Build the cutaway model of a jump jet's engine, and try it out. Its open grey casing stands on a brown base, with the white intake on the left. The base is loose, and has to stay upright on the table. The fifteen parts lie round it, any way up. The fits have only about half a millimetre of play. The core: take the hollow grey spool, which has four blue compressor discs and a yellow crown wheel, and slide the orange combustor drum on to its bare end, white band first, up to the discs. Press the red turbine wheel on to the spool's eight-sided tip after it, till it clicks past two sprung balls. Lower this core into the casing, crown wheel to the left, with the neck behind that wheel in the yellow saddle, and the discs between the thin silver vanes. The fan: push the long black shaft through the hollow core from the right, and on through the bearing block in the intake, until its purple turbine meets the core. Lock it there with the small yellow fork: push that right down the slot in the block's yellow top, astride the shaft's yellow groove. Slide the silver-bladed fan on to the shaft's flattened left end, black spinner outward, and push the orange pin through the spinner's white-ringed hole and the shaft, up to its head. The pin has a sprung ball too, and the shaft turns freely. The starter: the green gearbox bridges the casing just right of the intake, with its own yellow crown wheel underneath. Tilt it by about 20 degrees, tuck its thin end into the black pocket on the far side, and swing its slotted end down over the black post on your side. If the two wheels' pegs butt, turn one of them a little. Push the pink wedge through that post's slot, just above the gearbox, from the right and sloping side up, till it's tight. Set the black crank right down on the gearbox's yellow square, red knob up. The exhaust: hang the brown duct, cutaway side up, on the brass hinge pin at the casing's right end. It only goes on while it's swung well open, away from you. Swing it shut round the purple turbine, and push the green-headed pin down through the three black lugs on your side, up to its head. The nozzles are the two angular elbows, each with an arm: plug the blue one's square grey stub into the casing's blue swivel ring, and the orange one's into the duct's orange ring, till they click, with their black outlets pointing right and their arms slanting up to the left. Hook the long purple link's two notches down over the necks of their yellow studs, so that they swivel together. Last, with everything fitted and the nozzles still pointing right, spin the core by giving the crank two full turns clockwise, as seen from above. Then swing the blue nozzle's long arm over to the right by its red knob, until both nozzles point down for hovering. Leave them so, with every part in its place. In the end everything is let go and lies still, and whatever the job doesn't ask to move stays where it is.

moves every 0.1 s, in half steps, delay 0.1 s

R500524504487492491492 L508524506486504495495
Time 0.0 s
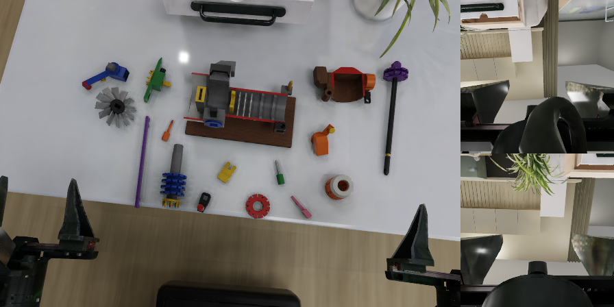C576 R578608258514507599401504513085 L445606267505506600400496505085

R500546506475484481492 L517550509471508492495
R497564510465474478500 L523566513463512488500
R493566510465468478500 L525562515463512486500
R493554512473466479500 L525556515465510486500
R493538514479466481500 L523550515467510488500
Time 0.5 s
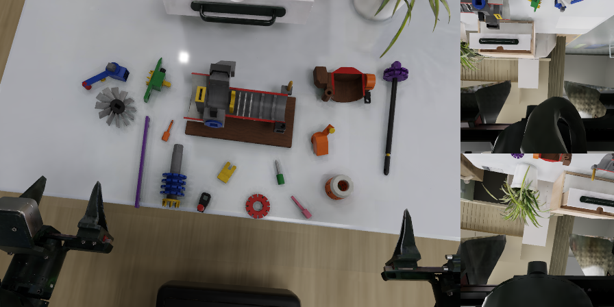C576 R579626258501534594402519494077 L449623269514536592401507512080

R497528516485468485500 L523548517469510488500
R499526516487470487500 L523548517469510488500
R499528518489470489500 L521548519471510488500
R501530518489468491500 L521550519471510488500
R501532520492468494500 L523554519469510486500
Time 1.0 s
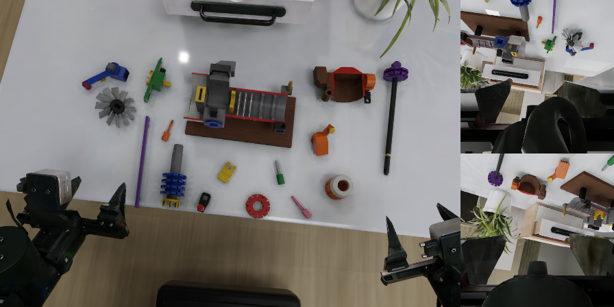C576 R578638259484550585407522469077 L454638271525560576403520515080

R501536520494468496500 L523554519467512486500
R501540520494468498500 L525558519465512486500
R503542520496468500500 L525564517463512486500
R501546518498468504500 L525570515461512486500
R499550518498468508500 L527574513457514486500
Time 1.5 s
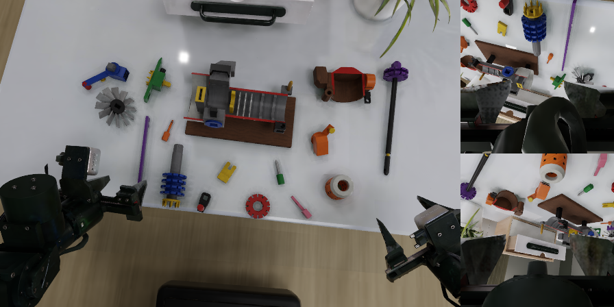C576 R579651261465558574417517447077 L460654274538577552408536514080

R499554518503468512500 L529580508455514486500
R499556516503470516500 L528584504453514485500
R497560512505472520500 L528584502457514486500
R497562512509474522500 L530582500461514488500
R495564512511478525500 L528570496475510491500
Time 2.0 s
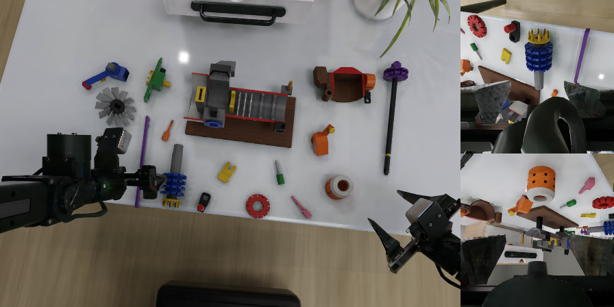C576 R579666264443552564429508430077 L466673278550585520413549508080

R495564512516482527500 L526558493488504495500
R495566512518486531500 L514532495
R493568512520490533500 L506514502
R483556517516494527500 L502506502
R473546519511498519500 L502506496
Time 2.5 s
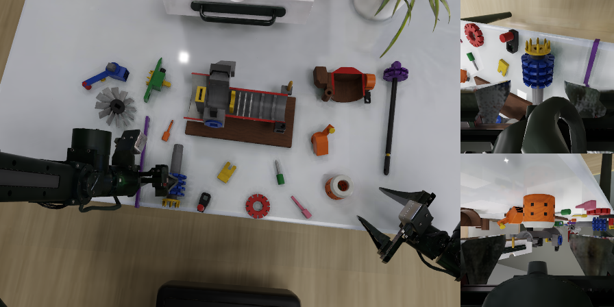C576 R579683267429533562435503424077 L469679278552584515414551507080

R475528521507500512500 L502506494
R483516519502502508500 L502506494
R491506511500502508500 L502504496
R492504502498500508500
R494504498498500508500
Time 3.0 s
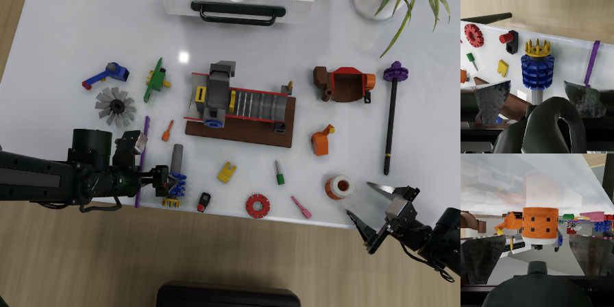C576 R576686271428529563435505424077 L469680278552584514415552507080

R494504496498500508500
R494502496498500508500
R494502498498500508500
R496502498
hold
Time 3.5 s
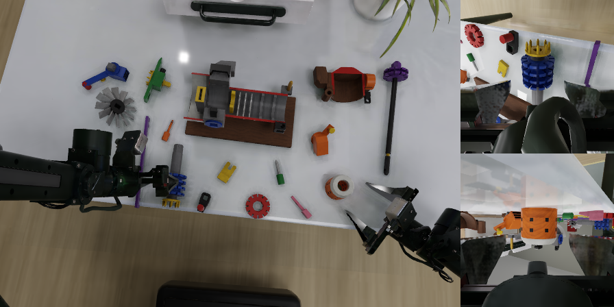C576 R575687270428527563435503424077 L469680278552584514415552507080

hold
hold
hold
R488502509 L506514502
R479504519 L512526503
R471508528502498498500 L518532507
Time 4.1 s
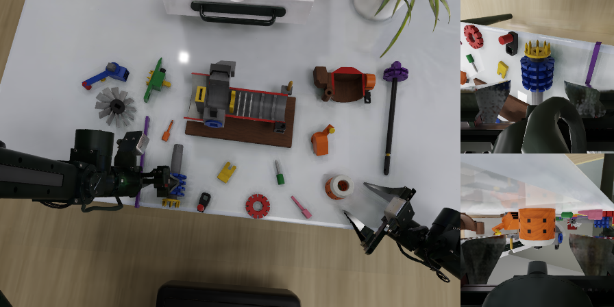C576 R572687271427526563435502424077 L470682277552584513415552507080

R472512532 L519532511
R479512525 L515526511
R489508521 L509520510
R499504514 L502510508
R502504508 L498504506
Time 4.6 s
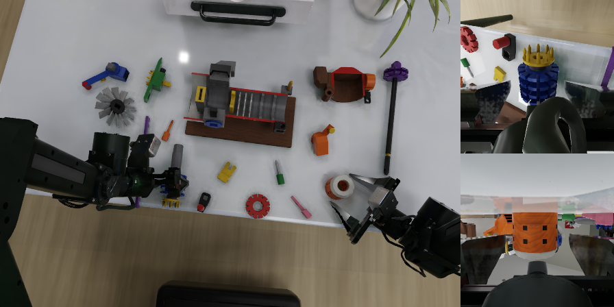C576 R567688276426526562436502423077 L474688278553584513415552507080

R504504504 L496502504
R504504502 L496502504
R504504502
R504504502
R504502502
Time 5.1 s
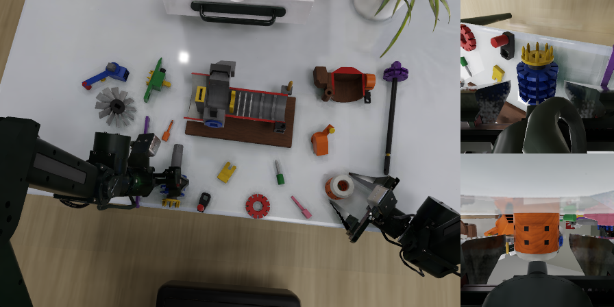C576 R567689276427526562436502423077 L474688279552584514415552507080

hold
R502500500500500500460 L500500500500500500460
R500500500500500500460 L500500500500500500460
R500500500500500500460 L500500500500500500460
R500500500502500500460 L500500500500500500460
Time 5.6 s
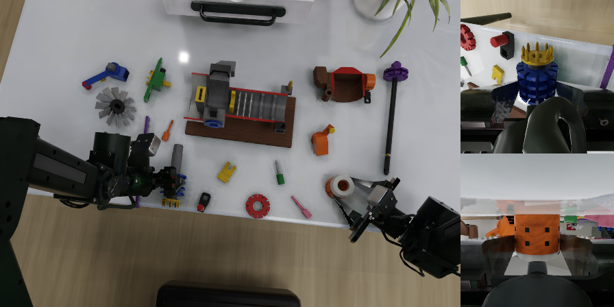C576 R567689276427527563435502424053 L474688279552584514415552507055

R500500500500500500460 L500500500500500500460
R500500500500500500460 L500500500500500500460
R500486500 L500486500
R500470500 L500470500
R500458502 L500456500
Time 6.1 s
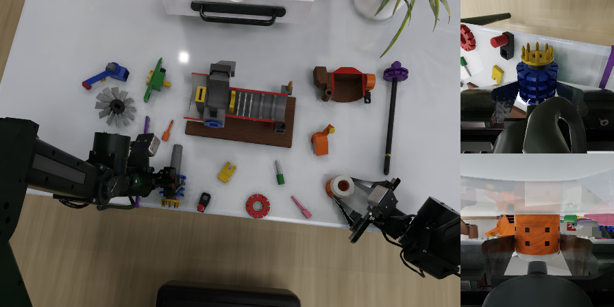C576 R567687276427527563435503424053 L473686279551585514414551507055

R500456502 L502452502
R498464500 L502462498
R498472498 L502472496
R498486498 L504484496
R498494500 L504490498
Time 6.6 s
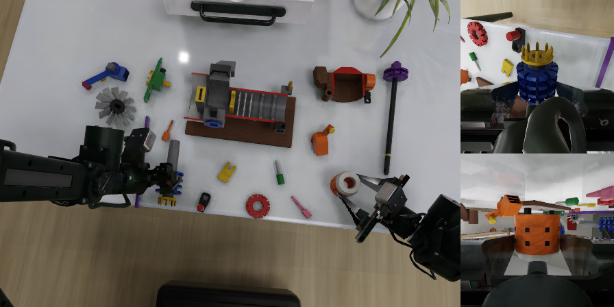C576 R568679277427527563435503424053 L473679279551585514414551506055

L504494500
L504494500
L504494502
L504494502
L504496502
L504498502
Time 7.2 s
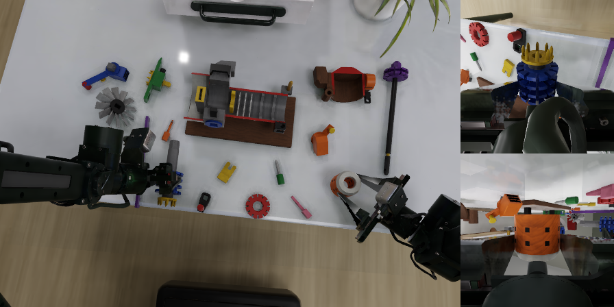C576 R568679277427527563435503424053 L473678279551585514414551506055

hold
hold
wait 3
R485476511512496495490 L517476513506502492490
R471454524522494491490 L536452528509504483490
R452430545539492482490 L557426547515506475490
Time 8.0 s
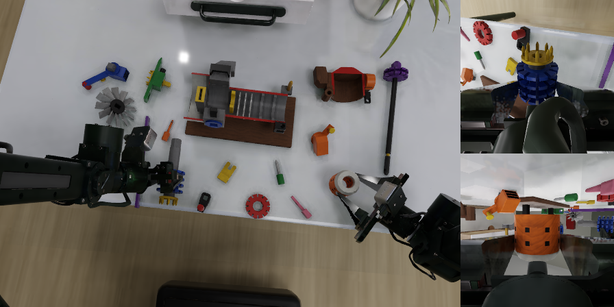C576 R564675278426525562438508422053 L476674281556581516417555509055

R443418559549492475490 L563416553516506471490
R434412572556492471490 L565414549514508471490
R432412576560492471490 L563416547514508471490
R428418578560492471490 L559420545512510471490
R428422580564492470490 L557420547512510471490
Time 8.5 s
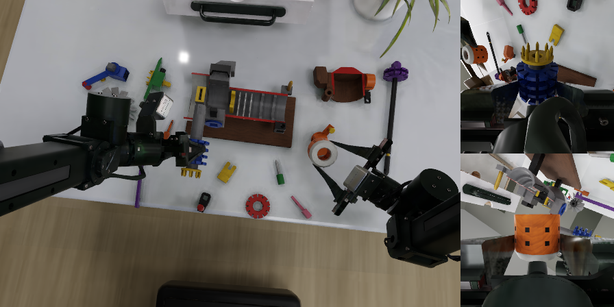C576 R546655293421513561453552429053 L491655293574564520432570522055

R426428580566492468490 L546436538511510477490
R426434580566494468490 L536450528507508484490
R424442580564494468490 L519474515504504492490
R426448580564494468490 L506490506
R426456580564492468490
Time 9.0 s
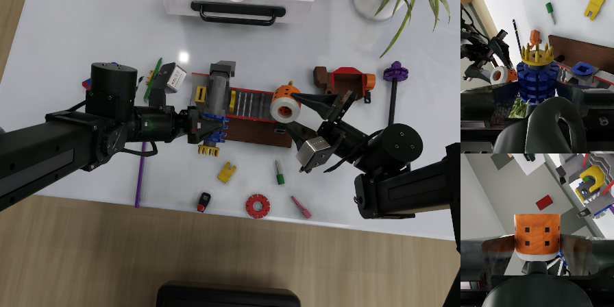C576 R526639311416501554477590463053 L498645299581555520442576528055

R424462580564492468490
R424478578562494469490
R424486576562494469490
R431508566558494471490
R435526556555496473490
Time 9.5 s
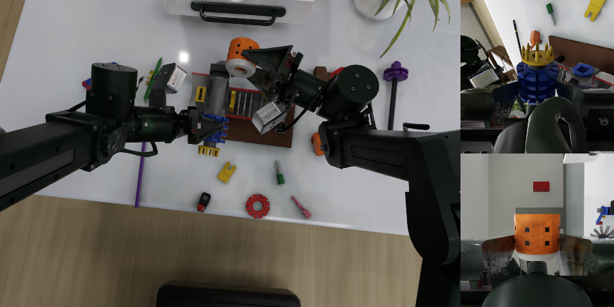C576 R507631328410495542501599512053 L498645299581555519442576528055

R461542520531500482490
R484542493514502491490
R502524494506506498490
R506510504504506500490
R505502510504506500490
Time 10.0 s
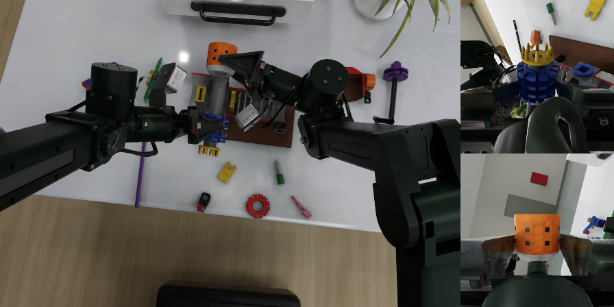C576 R501638328408497539507597525053 L498645299581555520442576528055

R505502510502506500490
R505502510502506500490
R505502510502506500490
R505502510
R502500508
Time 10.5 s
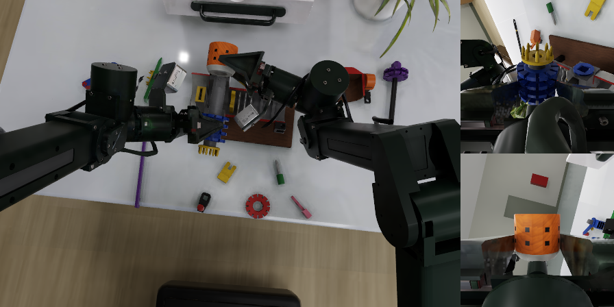C576 R501638328409497540508596525053 L498645299582554520442576528055

R502498504
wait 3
R502500502
R504500502500502502490
R502500498
R500502494
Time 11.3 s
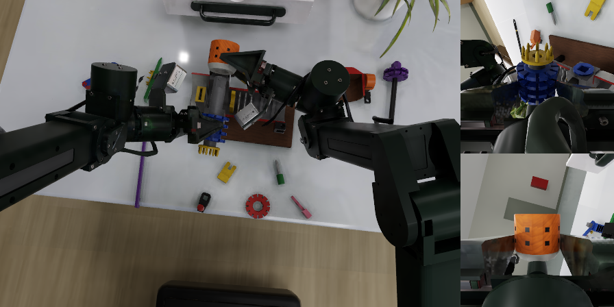C576 R502637329409496542508596527053 L498645299582554520442576528055

R497506488
R497506484
R495502486
R493500486
R493498484
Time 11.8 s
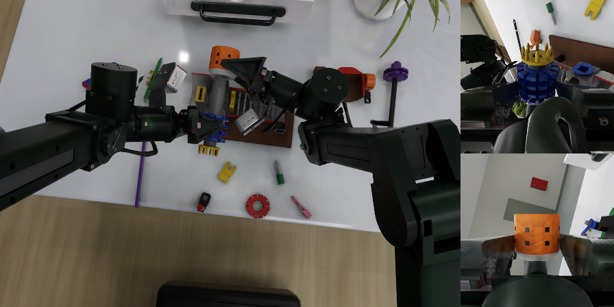C576 R502639327410496542508596526053 L498645299582554520442576528055

R495498484
R493500480
R489502477
R487502475498494500490 L498502504
R484502471498492500490 L496502506
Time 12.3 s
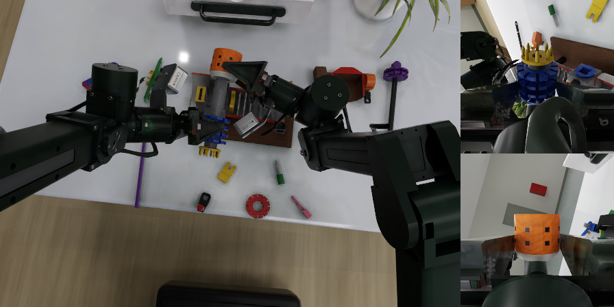C576 R503640326412496547509596526053 L498645298582554518443577528055

R484504467498490500490 L496500508
R482504465498488502490 L496500508
R500500500500500500490 L496500508
R500500500500500500490 L495500510
R498504496 L498498504
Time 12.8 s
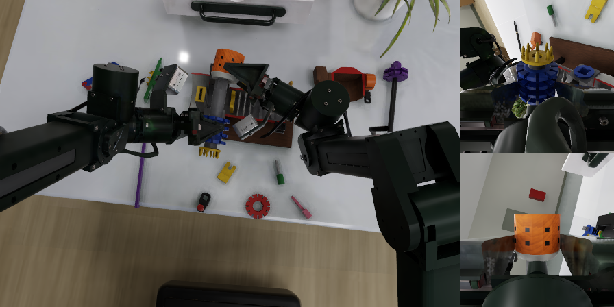C576 R504639326414495550510596527053 L498646299581555520441576528055

R496506492 L502498498
R495506490 L504498496
R495506490 L504498496
R494504494498494500490 L504498496
R492502498498492500490 L504498496
R486502501496486500490 L504498498
R482502503496482502490 L504498498
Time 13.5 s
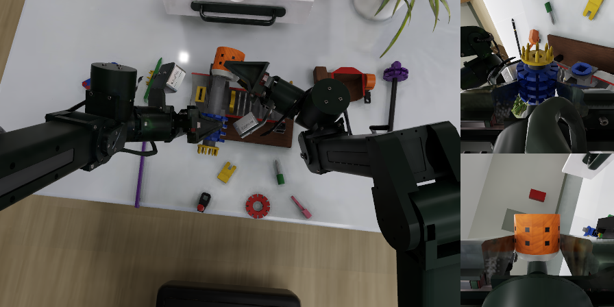C576 R503639327412495548510596527053 L498645299581555520441576528055

R482502501496484502490 L504498496
R486504499496488502490 L504500494
R490502499496494502490 L502500496
R494502500 L502500496
R496502500 L502500496
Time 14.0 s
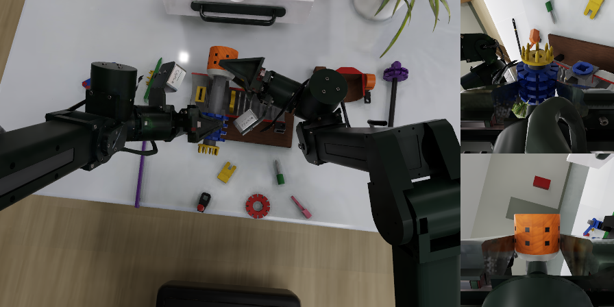C576 R501639327409494541506596527053 L498645299581555520442576528055

R496502500
R496502500
R496502502
hold
hold
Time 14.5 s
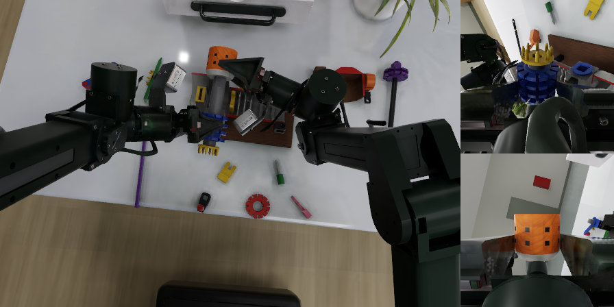C576 R501639327409494541506596526053 L498645299581555520442576528055

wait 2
R502496506
R505492510500504498490
R505492510
R506490504504504500490 L494504504
R506490496506504500490 L494504504
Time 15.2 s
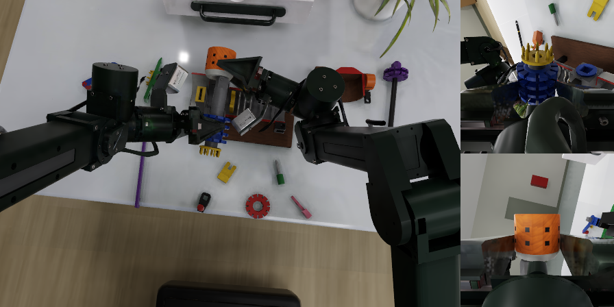C576 R500640327409496541507597523053 L499645298583553519444577529055

R504490496506504500490 L494504504
R502490494506502500490 L494504504
R501490488508500502490 L494504504
R499490486508498502490 L494502504
R497492482506496502490 L496502506
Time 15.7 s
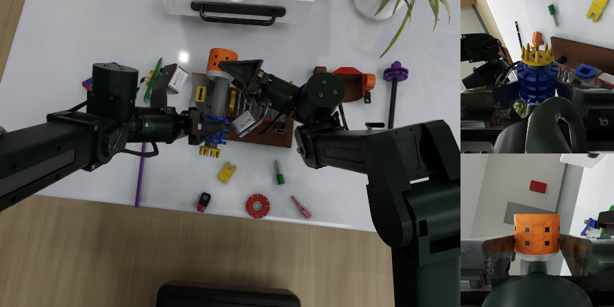C576 R501641326411496545508597524053 L499645298582554518443577529055

R495494476504494500490 L496502506
R495494474504494500490 L496500506
R492494472504492500490 L497500510
R488494469506490500490 L495500510
R500500500500500500490 L495500510
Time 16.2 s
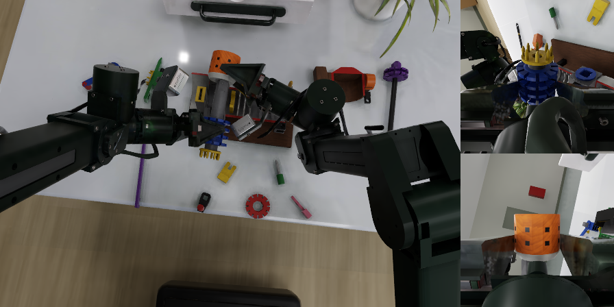C576 R502641325413496549509597523053 L499645297583554517444578528055

R500500500 L495500512504496502490
L497498512
R497500490 L502496502
R497500490 L504496500
R497498488 L504496500
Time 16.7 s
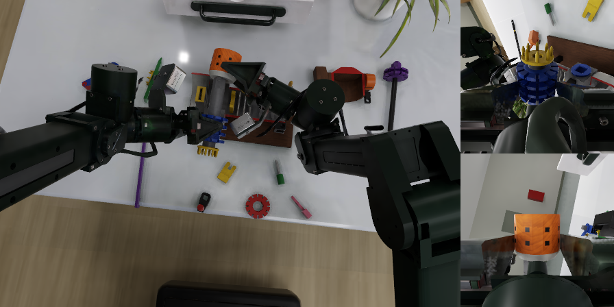C576 R502641327414496550509597523053 L498646299581555520441576528055

R498496492 L504496500
R496496496502494500490 L504496500
R494490496502490500490 L502496500
R492488496504486502490
R492488494504484502490
R492490492504486502490 L502502496
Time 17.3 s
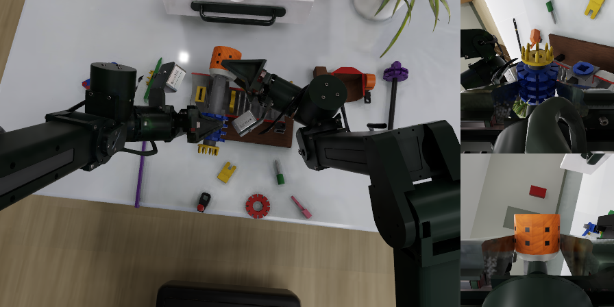C576 R502640327411495546508597525053 L498645299582554520442577529055

R492492492502490500490 L502502496
R494492492502494500490 L500502496
R494494492 L500502496
R494492494 L502502496
R494492494
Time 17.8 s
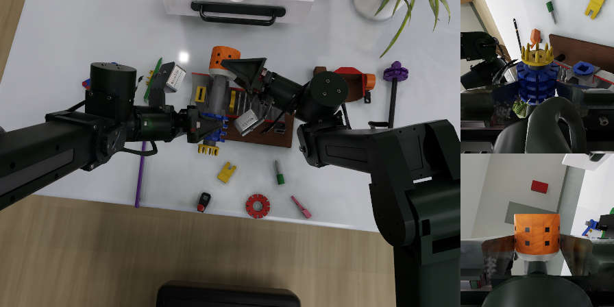C576 R502640327410495544507597524053 L498645299582554520442577528055

R494492494
R494494494
R496496498
R509498514502508500490 L502500494
R511498515500510500490 L504500494
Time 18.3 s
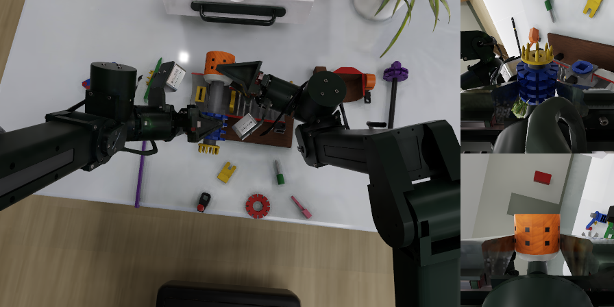C576 R500639324408495538505596526053 L498645300581555521441576529055

R509498516500510500490 L502500494
R509500512500508500490 L502500494
R506500508 L502500494
R504502504 L502500496
R504502504
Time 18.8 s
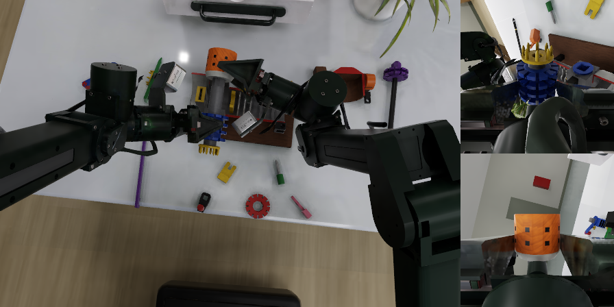C576 R501639326409495541506596526053 L498645299582554520442576528055

hold
hold
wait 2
R498498504500498500490
R496494508502496498490
R497492510
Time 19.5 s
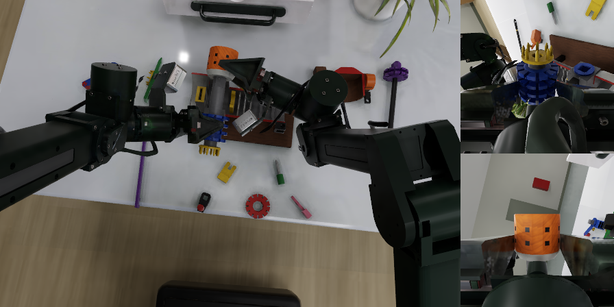C576 R501638327409495542507596526053 L498645299582554520443577528055

R498496504
hold
R498500496
R500500496
R498500494
R497500490
R495500486
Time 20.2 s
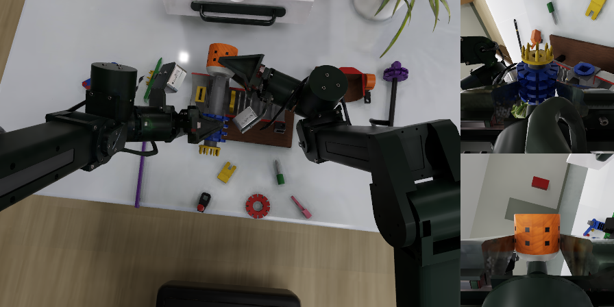C576 R501639327409496541507596526053 L498645299582554520442577528055

R495498484
R493496484
R493498484
R493500482
R493500484
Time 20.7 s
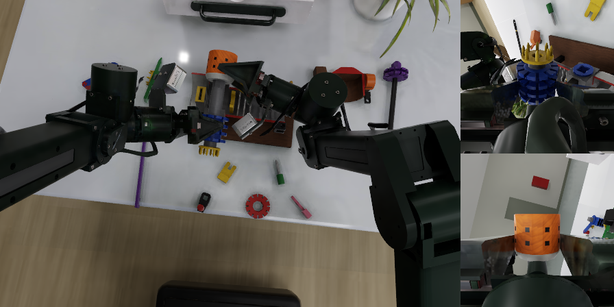C576 R501639324409496541507596526053 L498645299581555520442577528055

R493500484
R495500484
R495500486
R495498486
R495500484
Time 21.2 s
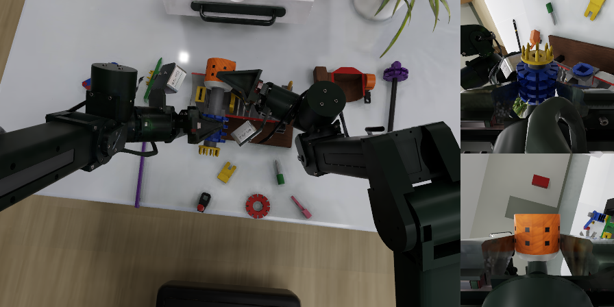C576 R500640321409496541507596526053 L498645299581555520442576528055

R493500484
R495500486
R495500484
R495500484
R493500484
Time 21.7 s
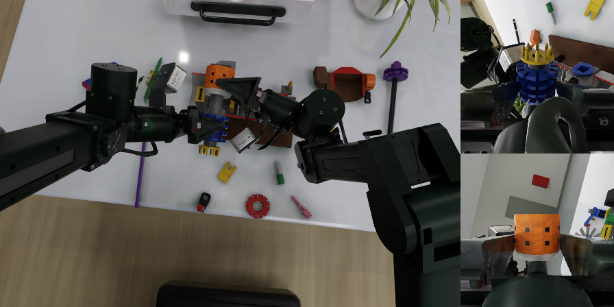C576 R500641317409495541507596526053 L498645299581554520442576528055

R495500484
R495500486
R493500484
R493502484
R493502484
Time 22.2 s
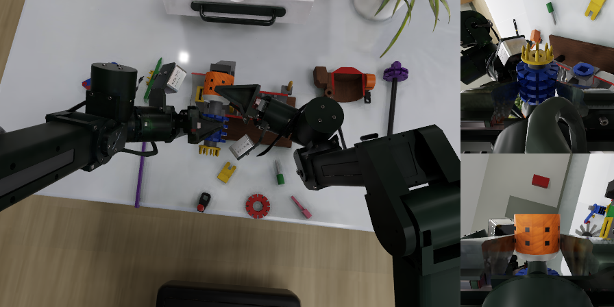C576 R499641315409495541507596526053 L498645299582554520442577528055

R493502482
R493502480
R493502482
R493500484
R493502482
